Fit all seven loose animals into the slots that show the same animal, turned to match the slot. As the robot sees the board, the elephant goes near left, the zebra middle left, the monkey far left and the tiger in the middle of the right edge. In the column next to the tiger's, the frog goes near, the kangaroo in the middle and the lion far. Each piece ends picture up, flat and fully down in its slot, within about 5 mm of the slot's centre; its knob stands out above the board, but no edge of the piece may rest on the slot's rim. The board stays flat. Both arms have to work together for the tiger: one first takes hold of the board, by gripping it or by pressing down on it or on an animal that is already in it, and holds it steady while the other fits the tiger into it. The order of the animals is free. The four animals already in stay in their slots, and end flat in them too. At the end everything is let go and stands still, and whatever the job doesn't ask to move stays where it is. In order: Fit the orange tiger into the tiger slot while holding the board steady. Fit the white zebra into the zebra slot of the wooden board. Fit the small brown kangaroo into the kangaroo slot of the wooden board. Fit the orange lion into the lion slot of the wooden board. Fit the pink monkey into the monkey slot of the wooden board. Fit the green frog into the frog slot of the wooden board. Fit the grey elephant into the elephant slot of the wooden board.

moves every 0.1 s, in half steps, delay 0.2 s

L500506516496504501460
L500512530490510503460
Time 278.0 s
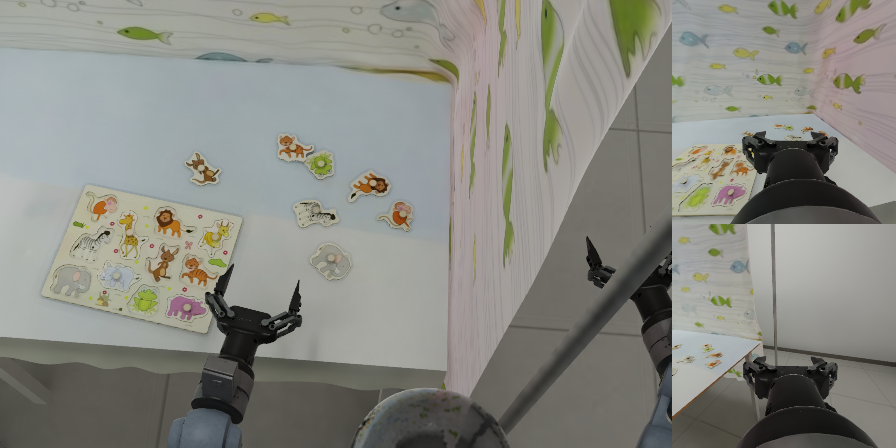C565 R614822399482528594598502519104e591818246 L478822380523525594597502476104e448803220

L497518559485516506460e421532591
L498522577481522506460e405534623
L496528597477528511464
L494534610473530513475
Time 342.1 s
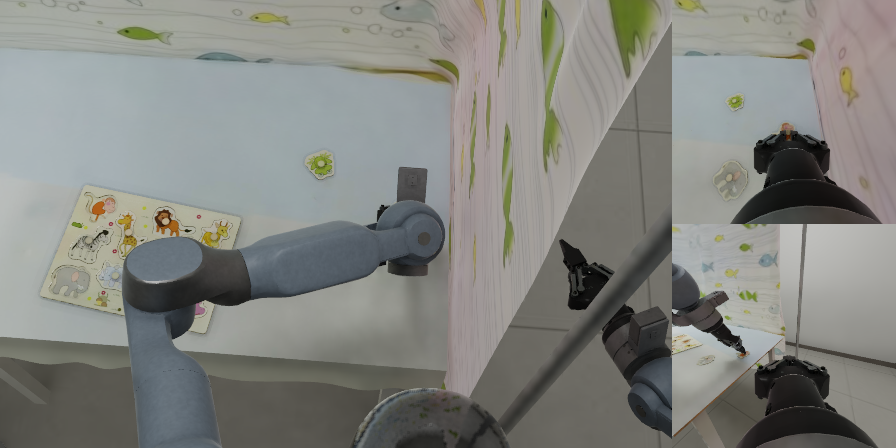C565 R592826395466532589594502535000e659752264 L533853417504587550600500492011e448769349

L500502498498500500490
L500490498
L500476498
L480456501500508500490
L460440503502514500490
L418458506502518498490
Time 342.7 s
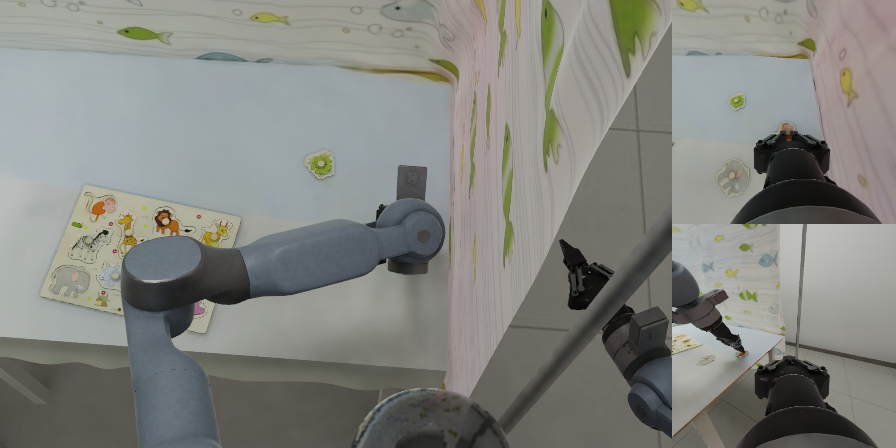C565 R592826395466532589594502535000e659752264 L531850416504587549600501490011e443767348

L399478501502524498490
L375494500500522500490
L383494497500522500490
L381494499500522500490
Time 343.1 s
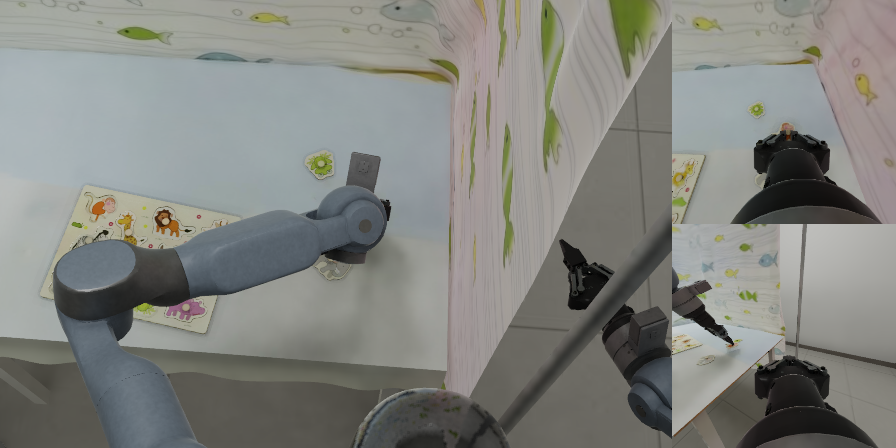C565 R592826395466532589594502535000e659752264 L513845418510587548598500478011e427760342

L379496499500522500490
L377496501500522500490
L377496501500522500490
L373496504500522500490
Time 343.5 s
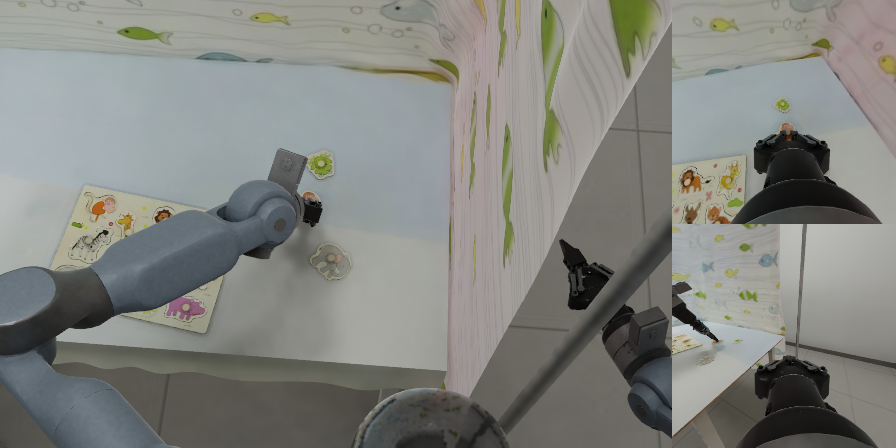C565 R592826395466532589594502535000e659752264 L489845418519587546592500462011e407753329

L370496504500520502490e455450447
L370496506500518502490e464454454
L370494508502520500490
L366496509502520500490
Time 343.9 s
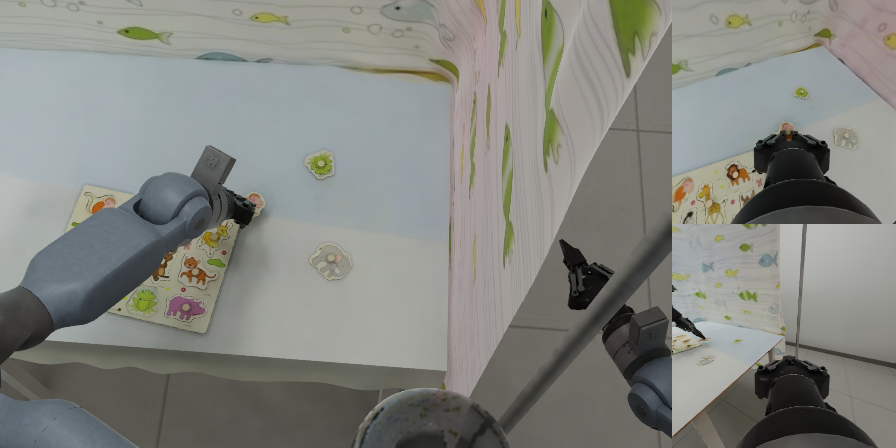C565 R592826395466532589594502535000e659752264 L464845417526587542584500446011e396745318

L362500507500518502490
L364498511500518502490
L364496511500518502490
L360496510502518502490
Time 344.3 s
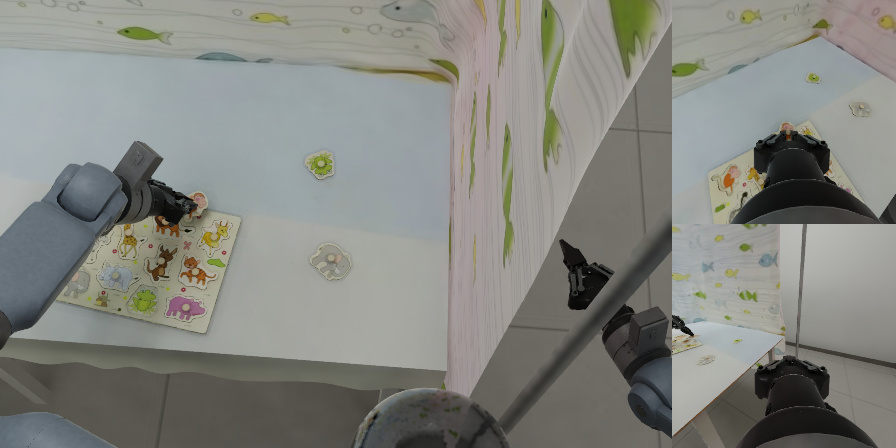C565 R592826395466532589594502535000e659752264 L440845417533587537574500433011e392740311

L358496510502518502490
L374502508500516502490
L390504510500512502490
L424516506500508502490
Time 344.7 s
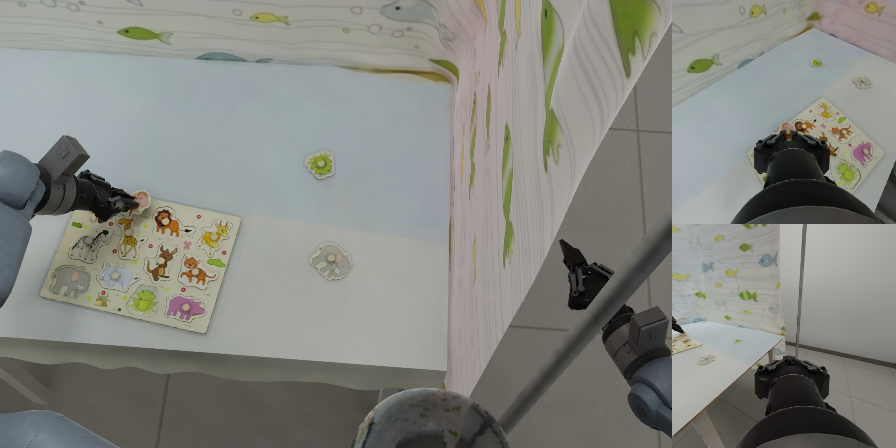C565 R592826395466532589594502535000e659752264 L415845418539586532563500422011e393740313

L448526505e517532522
L478524501e512528513
L492516503
L501504504
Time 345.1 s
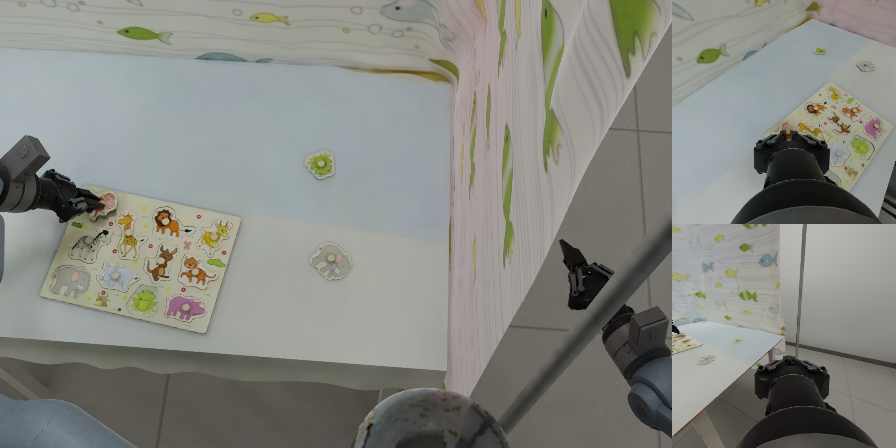C565 R592826395466532589594502535000e659752264 L401849418540587529559500419011e396744318

L502500504
L502496504
L502496504
L504496503
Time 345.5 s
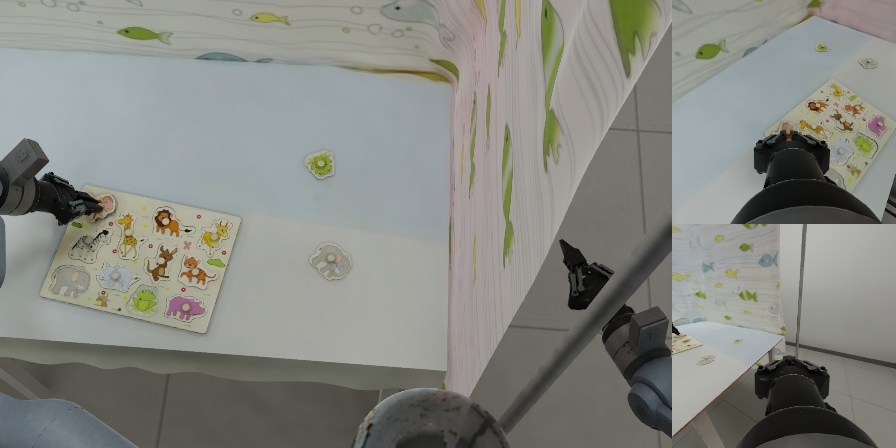C565 R592826395466532589594502535000e659752264 L401850418540587529559500419011e397746318

L504496503
L502498504
L502498504
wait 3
L498504500
L498510500
L498512500
L498510498
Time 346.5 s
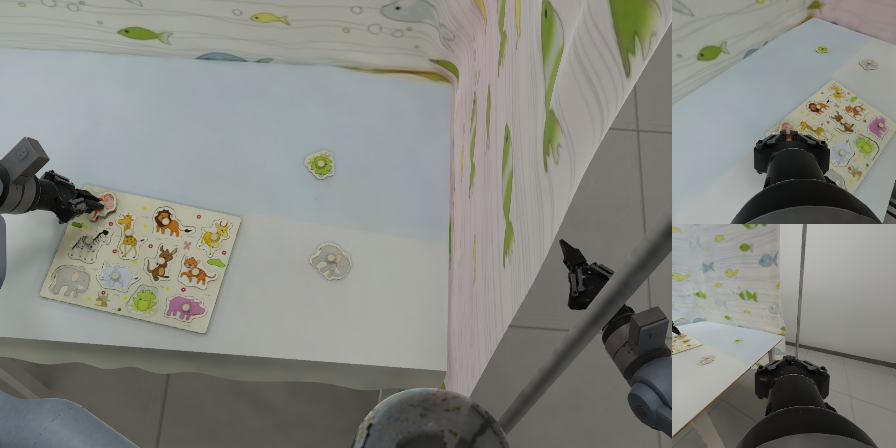C565 R592826395466532589594502535000e659752264 L401850419540587530559501419011e397746319

L498506500
L500504498
hold
hold
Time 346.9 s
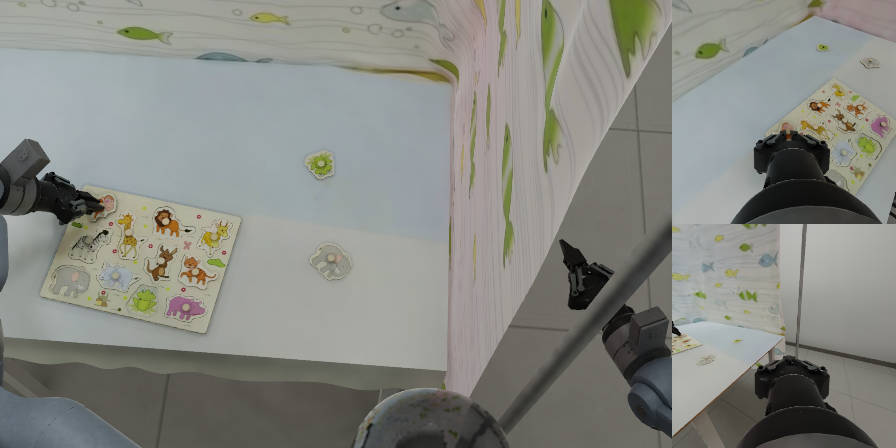C565 R592826395466532589594502535000e659752264 L401851419540587530559501419011e397747319

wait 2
L498504498
L498506498
L500504500
L502502504
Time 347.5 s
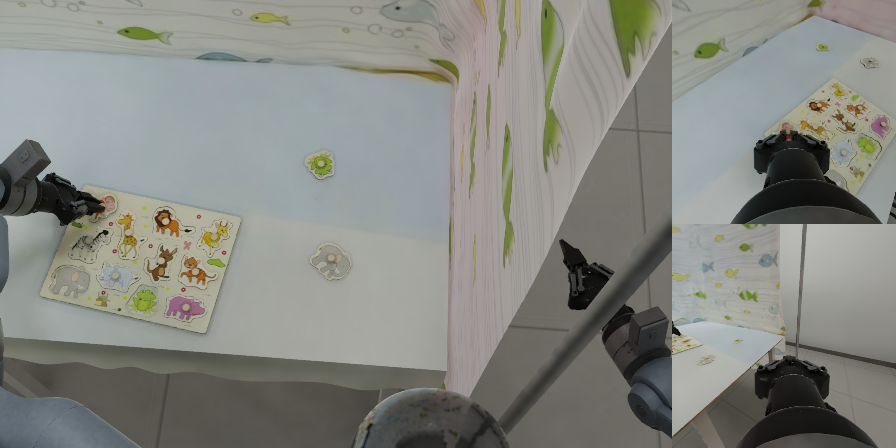C565 R592826395466532589594502535000e659752264 L401852419540587529558500419011e397747319

L502502502
L500502498
hold
L496502501
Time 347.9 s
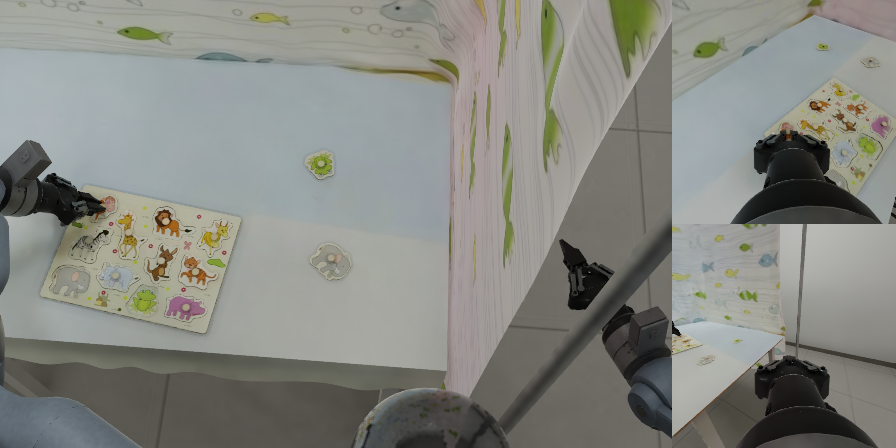C565 R592826395466532589594502535000e659752264 L401852419540587530559501419011e398747320

L498504500
L500504500
hold
hold
hold
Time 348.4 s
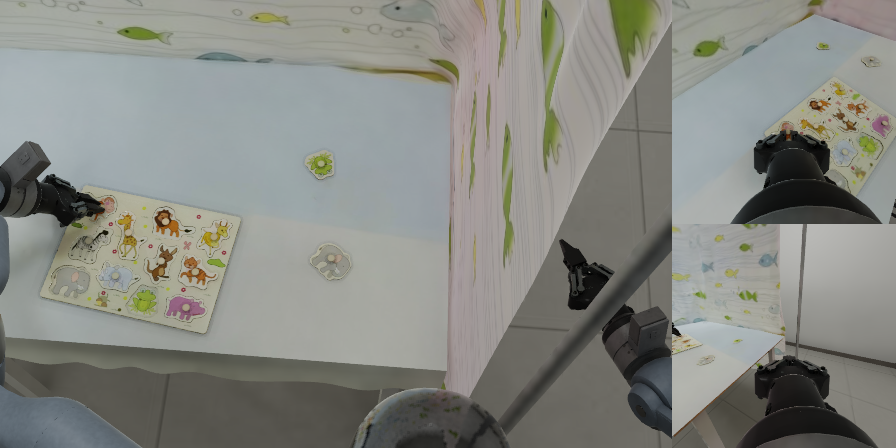C565 R592826395466532589594502535000e659752264 L401853419540587530559501419011e398747320

hold
L500502500
L502504500
L500502500500502500517
L500500500500502500517
L500496500498500500514
L498494498498500500505
L498474500
L500460500
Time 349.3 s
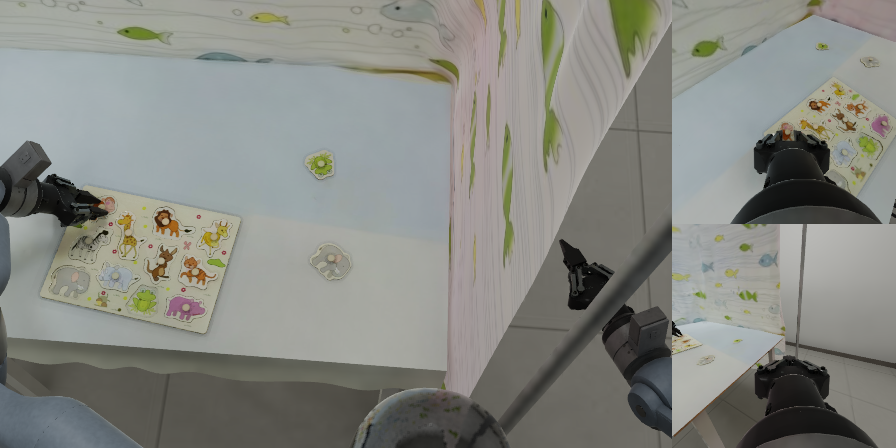C565 R592826395466532589594502535000e659752264 L402852419541587529558500419026e398747320

L540458511500508502500
L579470516499514504500
L622484527499518504500
L637494529499520504500
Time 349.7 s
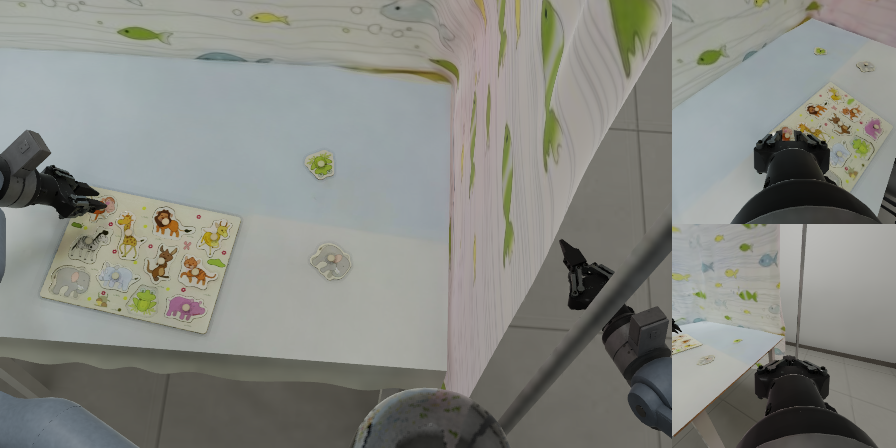C565 R592826395466532589594502535000e659752264 L405846420540587528556500417027e397744320

L643500528497522504500
L639498529497520504500e540516547
L635498531497518504500e546520549
L639498529498518502500
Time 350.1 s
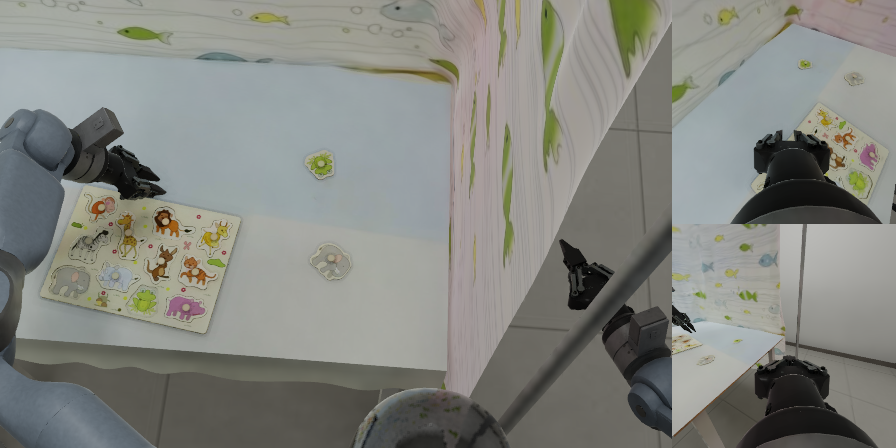C565 R592826395466532589594502535000e659752264 L431845426540589521545501411027e403743327

L635500529499520504500
L627498532499518506500
L627498534499518506500
L625498533499518506500
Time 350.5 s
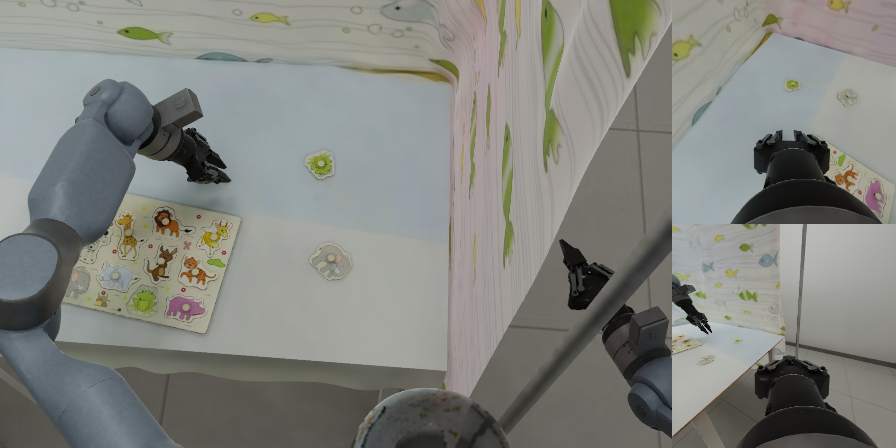C565 R592826395466532589594502535000e659752264 L460845432540591514533500405027e415746338

L605500531499514506500e589520547
L588502529499512506500e585520538
L559514521498506502500
L538522515
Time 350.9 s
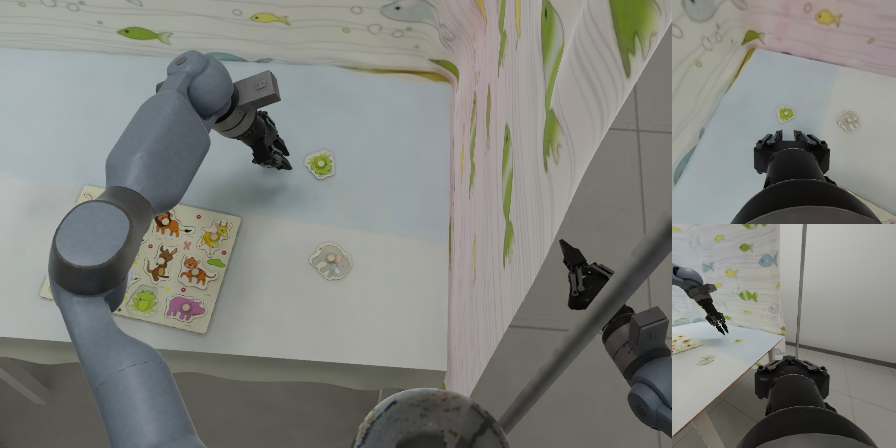C565 R592826395466532589594502535000e659752264 L485845438537592508520500402027e432748349

L507516507
L497504504
L494498503
L496498502
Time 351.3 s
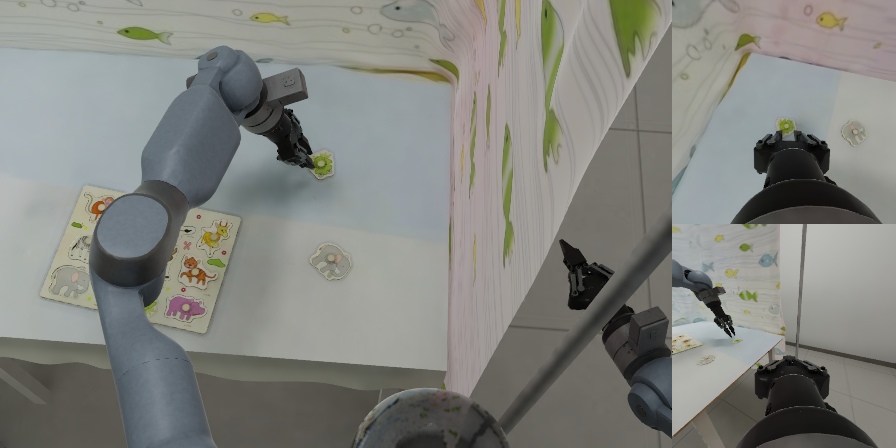C565 R592826395466532589594502535000e659752264 L493848440537593506518500402027e441751352

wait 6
L508514503
L519526506
L525534503
L521530503
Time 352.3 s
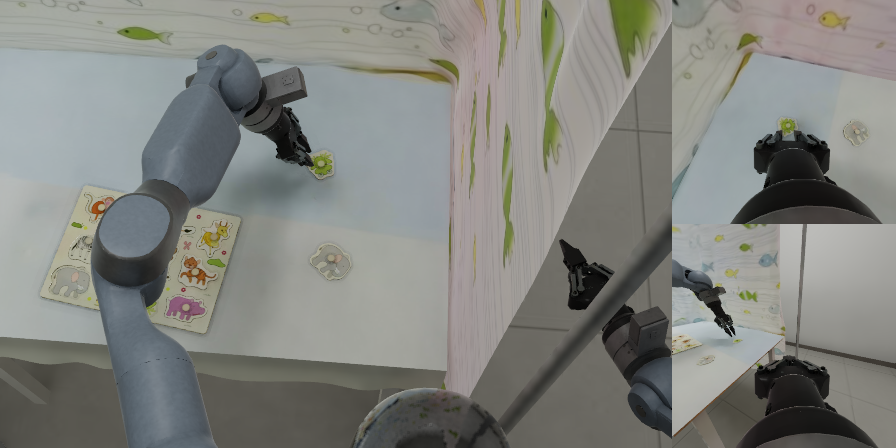C565 R592826395466532589594502535000e659752264 L493849441537593507518500402027e442751353

L511520505
L506512503
L502506502
hold
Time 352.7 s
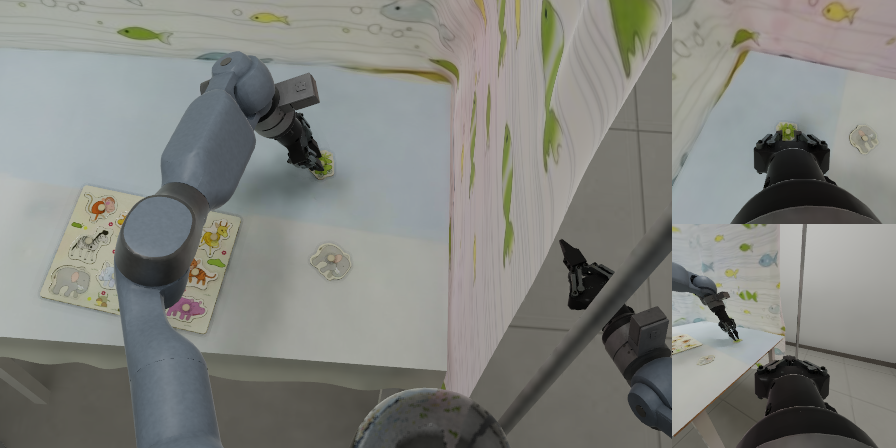C565 R592826395466532589594502535000e659752264 L497854442537593507518500402027e448754353

L502502500500500500474
L502502500500500500474
L504502499500500500483
L502502500500500500490
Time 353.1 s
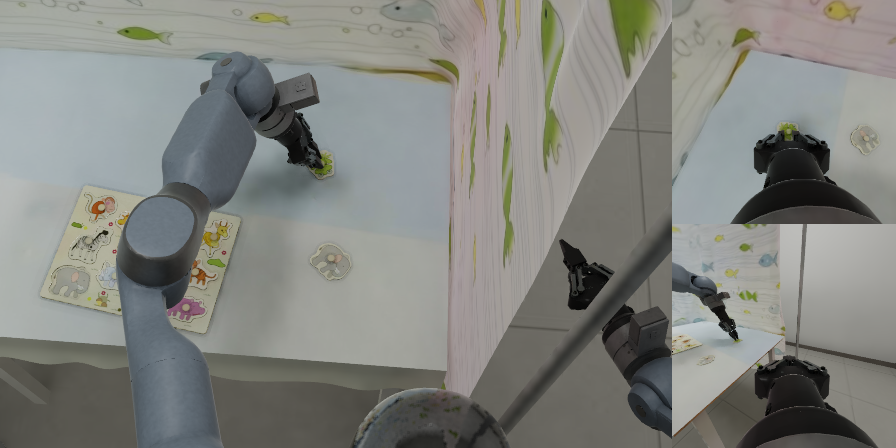C565 R592826395466532589594502535000e659752264 L497854442537593507518500402015e448755354

L502502498500500500490
L500502498500500500490
hold
hold
hold
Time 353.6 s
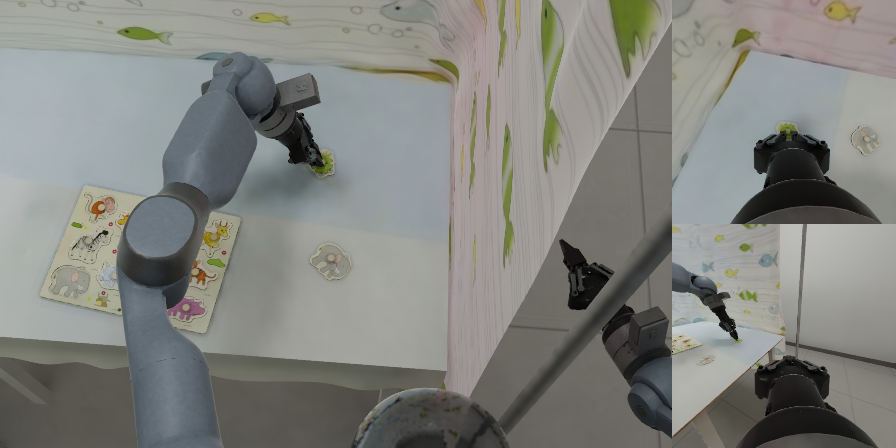C565 R592826395466532589594502535000e659752264 L497854442537593507518500402011e448754353

L500486498
L500474500500498500490
L491452493500476500490
L482438486502458500490
L462452454502446498490
L457474431502440498490
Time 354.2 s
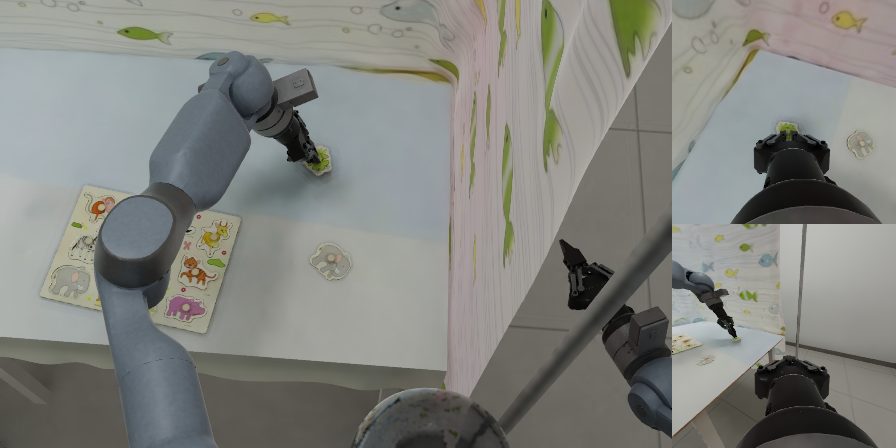C565 R592826395466532589594502535000e659752264 L492847441533593514537501407011e437750350

L445494412498438498490
L422494413498426502490e424374453
L389502401497412504490e409422431
L381510386493408505490e407462419
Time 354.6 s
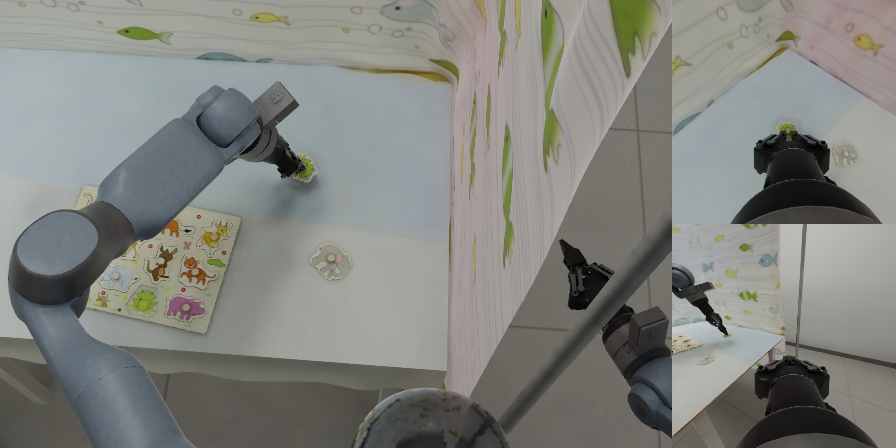C565 R592826395466532589594502535000e659752264 L485842433529591528569500427011e417740341

L392510379492408503490e415484418
L405504385494414503490e430496426
L416500394496420501490e443504435
L432498412498430498490
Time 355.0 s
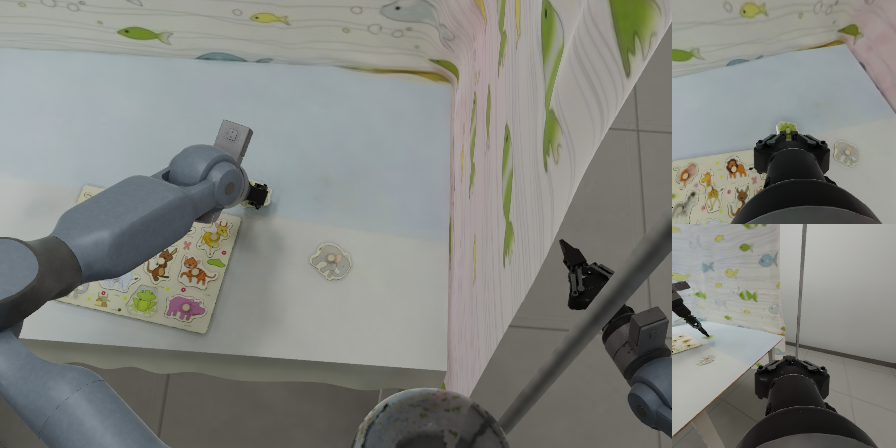C565 R592826395466532589594502535000e659752264 L463844415507593537598501481011e404733329

L436496425500434498490
L430498428500434500490
L430498428500432500490
L431496430500432500490e477522459
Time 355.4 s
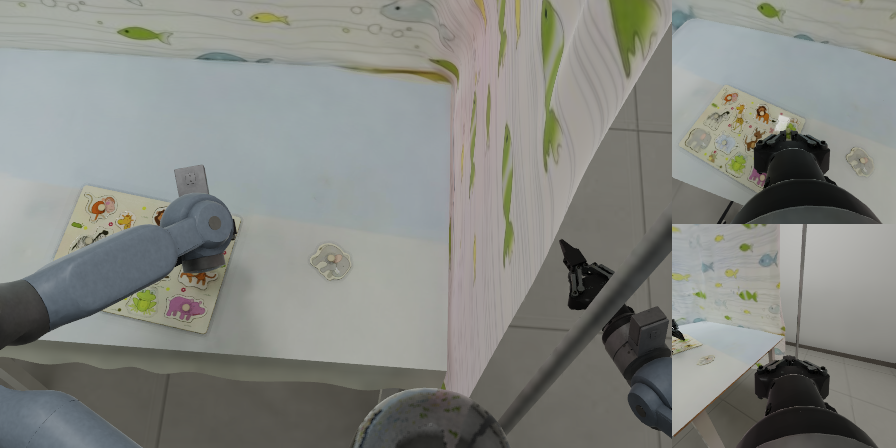C565 R592826395466532589594502535000e659752264 L449844400490593536596501526011e396735319

L429498430500432498490e476524457
L428500428500430498490
L438504439500440500490
L447506450502448500490
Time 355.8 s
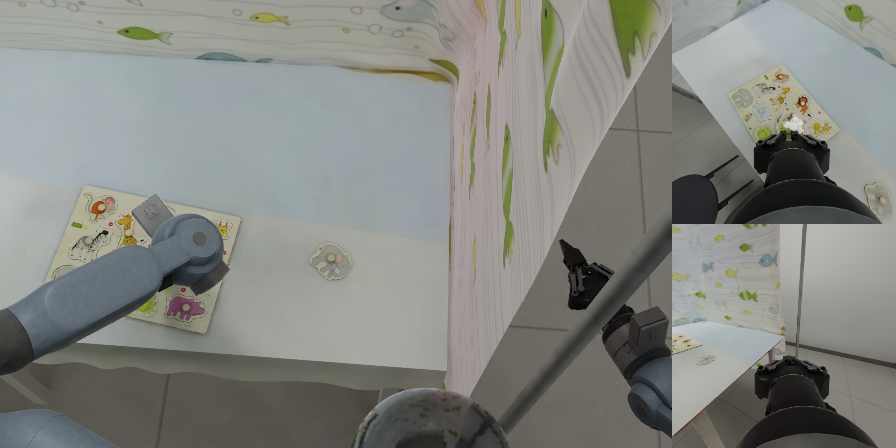C565 R592826395466532589594502535000e659752264 L431844383472593524566501575011e392738311

L466518468502464500490
L482528484500478500490
L494524497500490500490
L494516503e502520500
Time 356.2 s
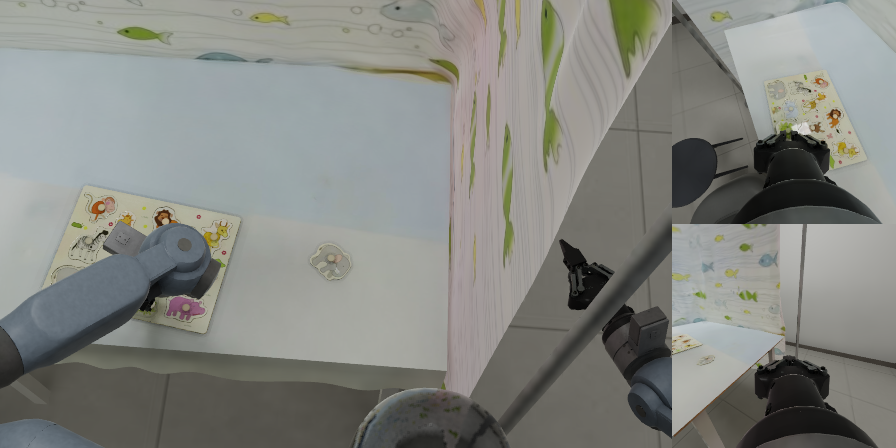C565 R592826395466532589594502535000e659752264 L424847376467593516544500590011e390739307

L497508504e499518496
L498502502
L497496504
L497496504
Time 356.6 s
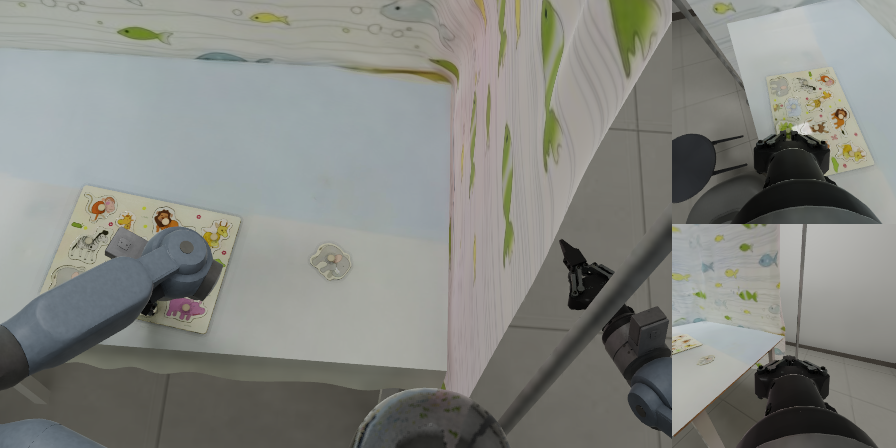C565 R592826395466532589594502535000e659752264 L424850375466593515542501591011e390742308

L497498504
L497498504
L499498504
L499498504
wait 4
L502506500
L504510498
L501512496
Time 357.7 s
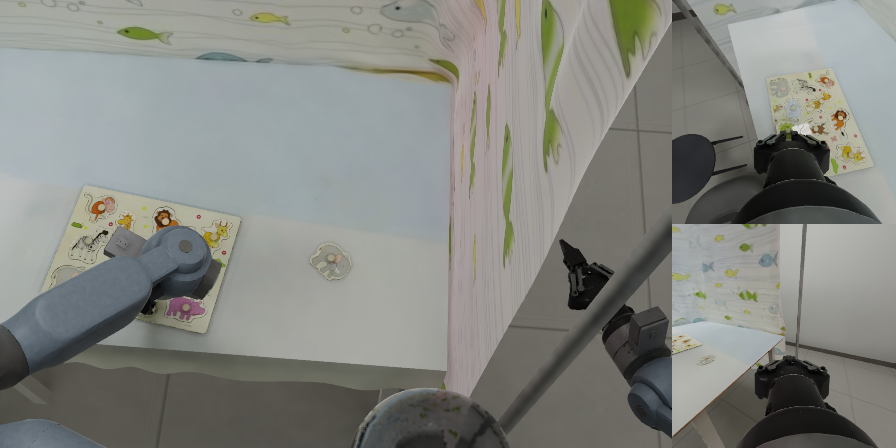C565 R592826395466532589594502535000e659752264 L424850376466593515542500591011e390742308

L499510496
L499506496
L502504498
L502504498
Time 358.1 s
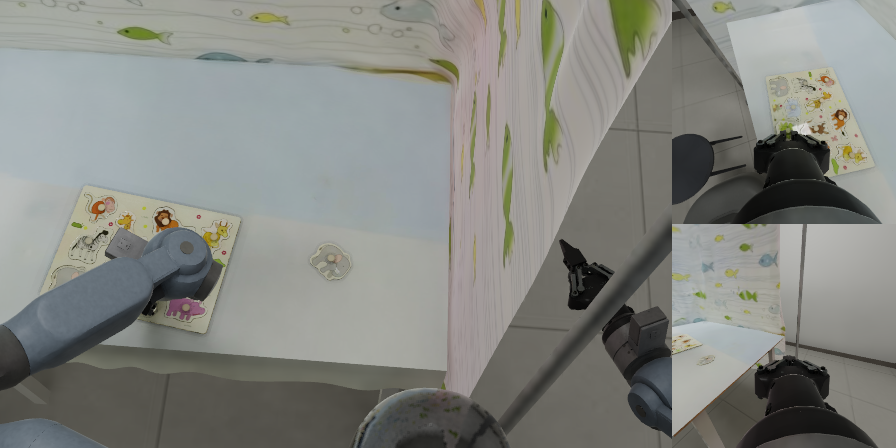C565 R592826395466532589594502535000e659752264 L424851376466593516542500591011e391742308

L501504496
L499504496
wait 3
L500504498
L502506498
L502504500
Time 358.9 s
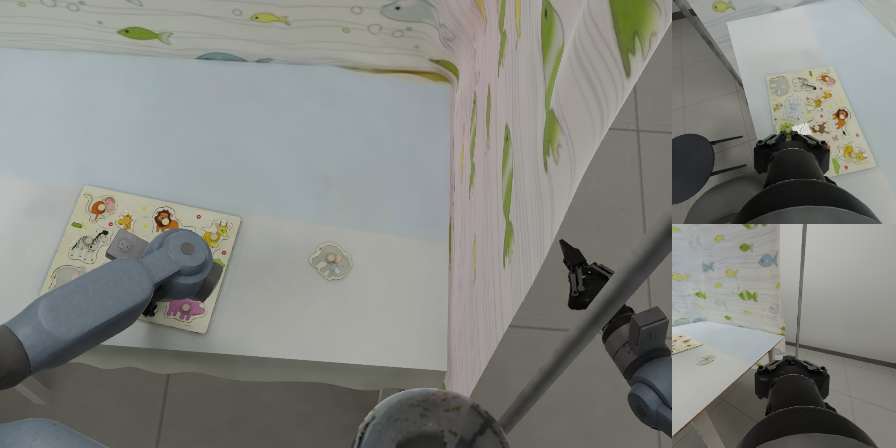C565 R592826395466532589594502535000e659752264 L424852376466593515542500591011e391742309

hold
L500500500
L499500496
L498500498
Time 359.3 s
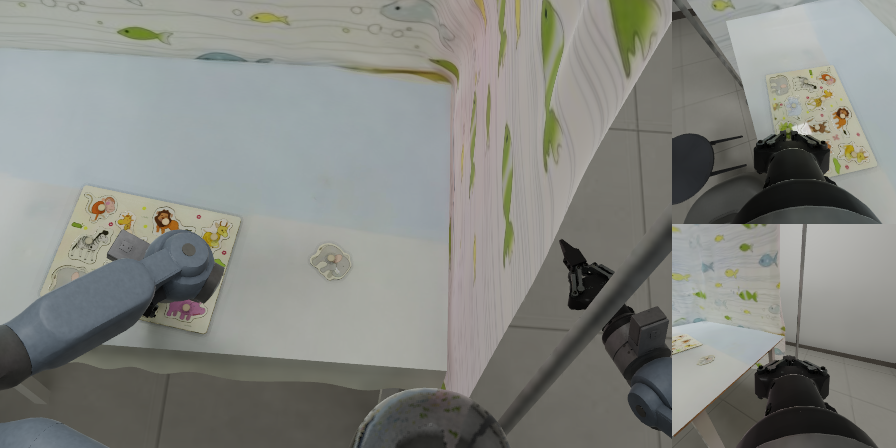C565 R592826395466532589594502535000e659752264 L424852375466593515542500591011e391743309

L496500501e497512492
L498502500e499514494
L500504498
hold
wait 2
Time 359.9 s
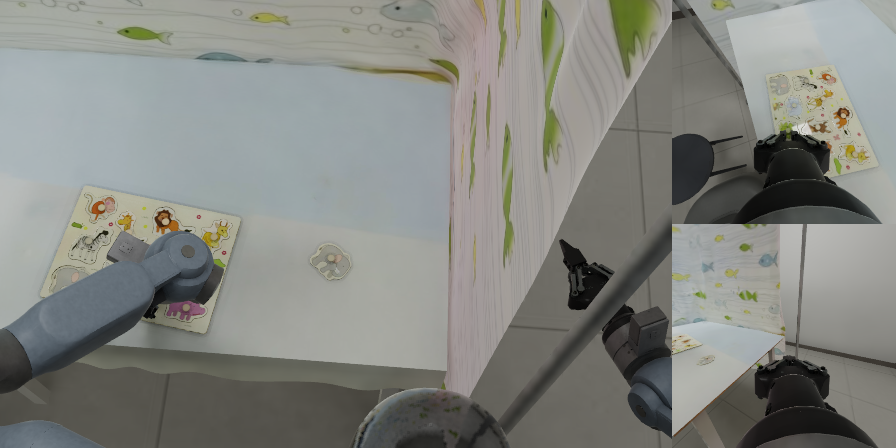C565 R592826395466532589594502535000e659752264 L424853375466593515542500591011e391744308

hold
L500502500
L500504500
L500502500500500500517
L500498500500500500517
L500496500500500500514
L500492500500500500505
L502474502500504500500
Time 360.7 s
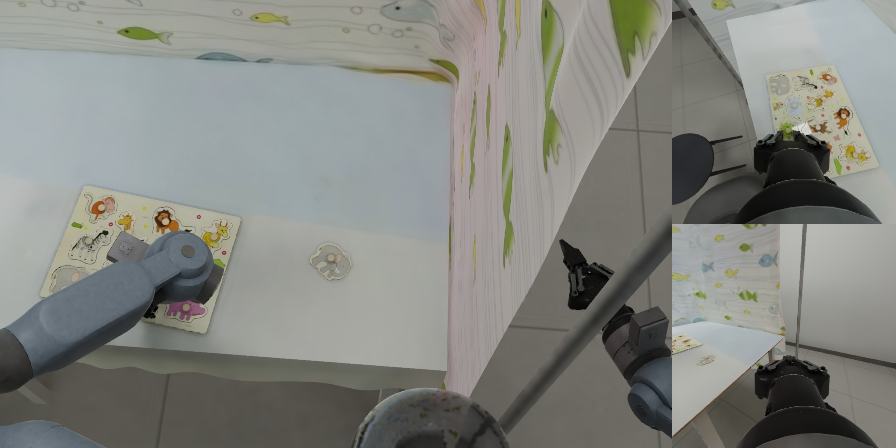C565 R592826395466532589594502535000e659752264 L424853375466593515542500591024e390744308

L506458501500508500500
L546458510502520502500
L583466516504532503500
L623482517504546503500e526520549
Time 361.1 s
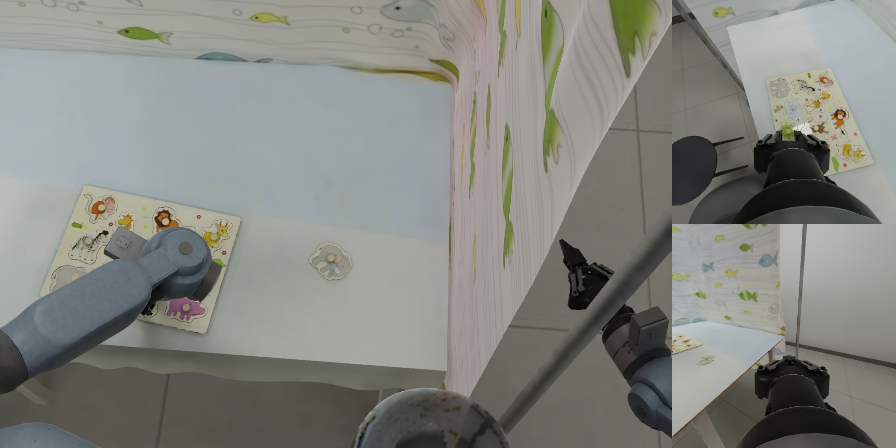C565 R592826395466532589594502535000e659752264 L425848376466592516545501589026e390743308

L635494517502550504500e538526560
L645502514502552502500
L641500518504552503500
L639500515504550503500
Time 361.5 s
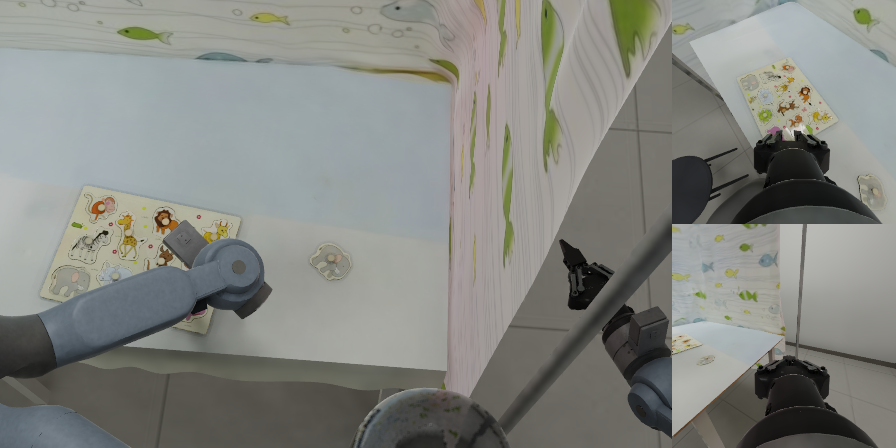C565 R592826395466532589594502535000e659752264 L451845381471591531573500568026e398747319

L639498517504550503500
L637498519504550503500
L638500521506552501500
L618500521506544501500
